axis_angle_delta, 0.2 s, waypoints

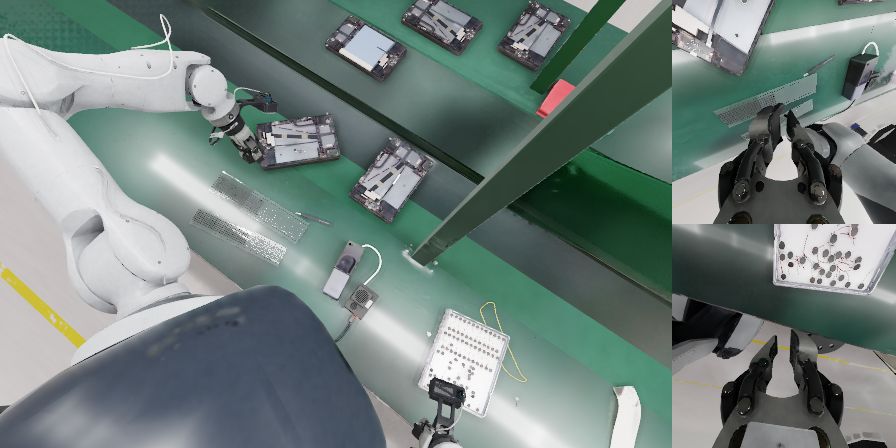R 271 -272 122, 13 11 -98, 64 -77 0, 17. L 249 488 167, 15 -38 -91, 26 -88 41, 3. Camera 199 14 1029, 14 24 -96, 85 -52 0

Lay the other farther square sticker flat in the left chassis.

right position: 0.0 0.0 0.0; gripper: 1.7
left position: 1.0 1.7 -5.0; rotation: 0.82 0.42 -0.38 5.4; gripper: 0.0
